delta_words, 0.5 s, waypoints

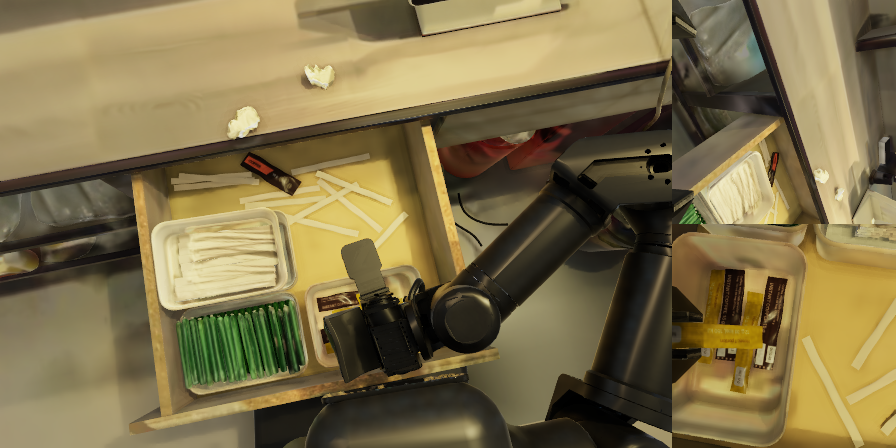R 64 822 -9, -2 100 5, 94 0 33, 19. L -503 592 -47, 29 59 76, 95 -4 -32, 105. Camera 772, 0 98 19, 100 0 0

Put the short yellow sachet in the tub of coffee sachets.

R right 1 down 34 tipaway 0 close 19
